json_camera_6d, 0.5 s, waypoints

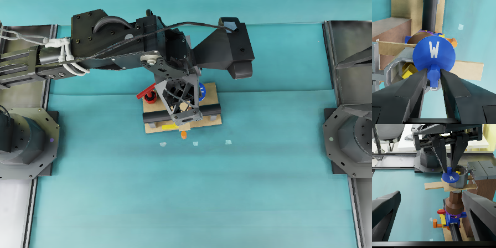R 234 -55 405, -99 4 15, 0 -96 27, 60. L 4 -64 532, 22 17 96, 22 95 -21, 11. Camera 784, -2 -26 -96
{"right": {"position": [0.234, -0.055, 0.405], "rotation": [-0.159, -0.266, -0.951, -0.001, -0.963, 0.269], "gripper": 0.060}, "left": {"position": [0.004, -0.064, 0.532], "rotation": [0.950, -0.255, -0.178, 0.216, 0.953, -0.215], "gripper": 0.011}}

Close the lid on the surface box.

{"right": {"position": [0.234, -0.055, 0.406], "rotation": [-0.157, -0.267, -0.951, -0.001, -0.963, 0.271], "gripper": 0.060}, "left": {"position": [0.002, -0.067, 0.532], "rotation": [0.896, -0.422, -0.140, 0.390, 0.897, -0.206], "gripper": 0.000}}
